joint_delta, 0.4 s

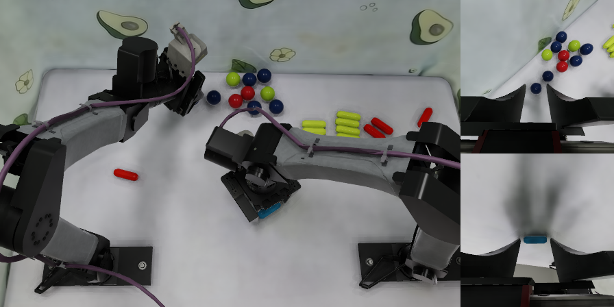R joints 65 109 71 -52 0 33, 113 -27 19, -1 -1 -100, 53 -85 0, 69. L joints -19 93 43 13 21 16, 364 128 65, 59 -59 -56, -71 -70 -1, 48. Camera -52 54 819, 33 -1 -94, -1 -100 0

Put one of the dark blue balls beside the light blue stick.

R497457542449497496501 L502566463593502503496
